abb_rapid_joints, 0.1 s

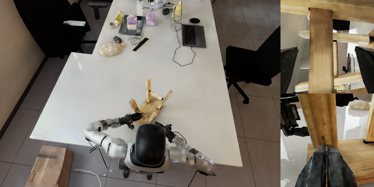R joints 9 -62 47 -23 36 -30 6, 215 -53 118, 62 79 0, 79 -62 -1, 0. L joints -38 66 -81 1 47 -19 53, 252 48 122, 35 -93 10, 11 -6 -99, 55. Camera -146 40 1057, 52 3 -86, 9 -100 3
T_ROB_R: MoveAbsJ [8.9,-62.0,46.5,-22.6,36.1,-29.8,6.0], vmax, fine, tool0;
T_ROB_R: g_MoveTo 0.0;
T_ROB_L: MoveAbsJ [-37.8,65.8,-81.4,0.8,46.6,-18.7,53.0], vmax, fine, tool0;
T_ROB_L: g_MoveTo 55.1;

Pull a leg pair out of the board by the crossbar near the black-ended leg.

T_ROB_R: MoveAbsJ [8.0,-61.1,46.8,-22.9,35.5,-28.4,5.3], vmax, fine, tool0;
T_ROB_L: MoveAbsJ [-38.6,64.5,-81.0,0.7,45.9,-18.3,51.5], vmax, fine, tool0;
T_ROB_L: g_MoveTo 55.8;
